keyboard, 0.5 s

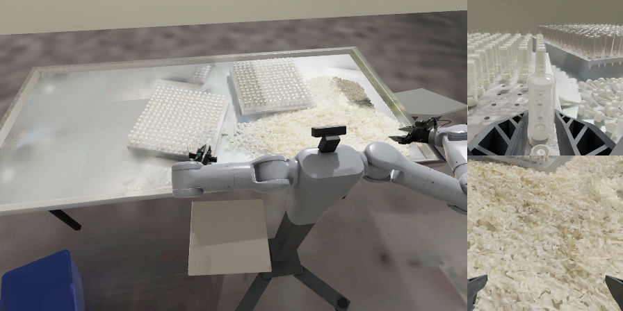R 801 900 817, -48 59 65, 80 -1 59, 82. L -124 1010 813, 19 15 97, 98 -1 -19, 18. Camera 1103, 1 80 60, 100 -1 0

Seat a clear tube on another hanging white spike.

L> f5 x14
